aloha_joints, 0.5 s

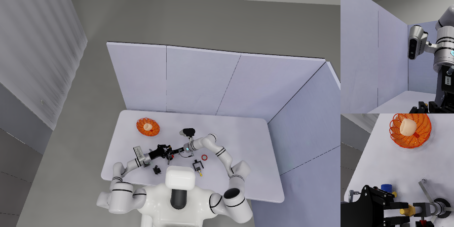R joints 44 107 -107 -81 -111 -76 200, 321 32 136, 0 60 -80, 37 -74 -56, 10. L joints 0 -112 100 62 50 67 -58, 340 52 189, 50 -87 1, -87 -50 0, 11. Camera -119 42 1399, 50 1 -86, 6 -100 2
[0.002, -1.955, 1.745, 1.083, 0.867, 1.175, -1.005, 0.17, 0.765, 1.872, -1.870, -1.418, -1.937, -1.323, 3.494, 0.16]

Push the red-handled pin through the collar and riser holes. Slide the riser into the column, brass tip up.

[-0.005, -1.934, 1.780, 1.083, 0.823, 1.159, -0.986, 0.16, 0.792, 1.877, -1.863, -1.379, -1.930, -1.319, 3.480, 0.00]
